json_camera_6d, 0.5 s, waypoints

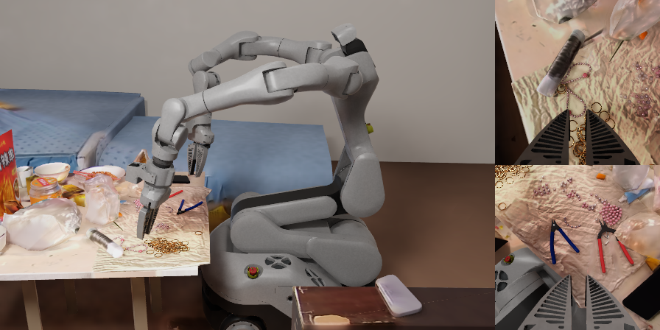R -193 27 1998, -14 97 19, -74 -22 64, 25. L -310 201 1631, -28 86 42, 35 -31 88, 28. Base. Camera 809, 0 -94 -34
{"right": {"position": [-0.193, 0.027, 1.998], "rotation": [-0.661, 0.050, -0.749, -0.738, -0.224, 0.637], "gripper": 0.025}, "left": {"position": [-0.310, 0.201, 1.631], "rotation": [-0.894, -0.396, 0.212, 0.348, -0.312, 0.884], "gripper": 0.028}, "base": [0.000, 0.000, 0.000]}

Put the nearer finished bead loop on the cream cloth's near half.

{"right": {"position": [-0.191, 0.014, 2.020], "rotation": [-0.665, 0.048, -0.745, -0.734, -0.227, 0.640], "gripper": 0.025}, "left": {"position": [-0.338, 0.206, 1.619], "rotation": [-0.899, -0.418, 0.133, 0.285, -0.329, 0.900], "gripper": 0.028}, "base": [-0.001, 0.000, 0.001]}
